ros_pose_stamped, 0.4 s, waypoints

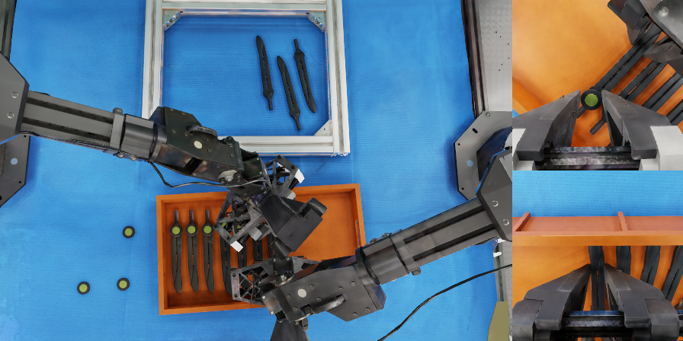R -182 -52 18, 11 1 -99, -8 100 0, 12. L -99 -46 41, -29 -36 -89, -75 66 -2, 20. Camera -162 16 787, 19 -4 -98, 1 -100 4
right_pose: {position: {x: -0.1816, y: -0.0516, z: 0.0178}, orientation: {x: -0.041, y: 0.998, z: 0.002, w: 0.053}}
right_gripper: {position: 0.0122}
left_pose: {position: {x: -0.0990, y: -0.0456, z: 0.0408}, orientation: {x: 0.396, y: -0.887, z: 0.106, w: 0.212}}
left_gripper: {position: 0.0197}

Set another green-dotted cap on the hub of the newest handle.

right_pose: {position: {x: -0.1814, y: -0.0520, z: 0.0178}, orientation: {x: -0.041, y: 0.998, z: 0.001, w: 0.053}}
right_gripper: {position: 0.0047}
left_pose: {position: {x: -0.1029, y: -0.0439, z: 0.0294}, orientation: {x: 0.394, y: -0.890, z: 0.097, w: 0.209}}
left_gripper: {position: 0.0128}
